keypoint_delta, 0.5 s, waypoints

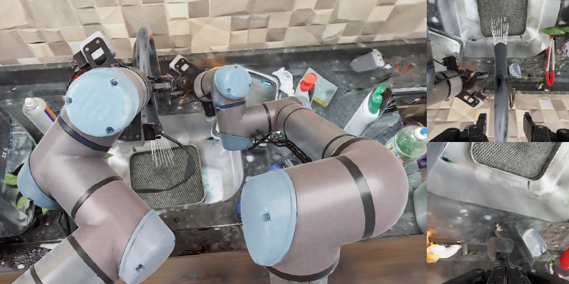R -100 889 600, -49 76 44, -84 -26 -48, 0. L -147 589 414, -6 77 64, -100 0 -9, 50. Camera 1003, 0 90 44, 100 0 0

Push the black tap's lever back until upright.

R500499505 L500500500496500500505500500
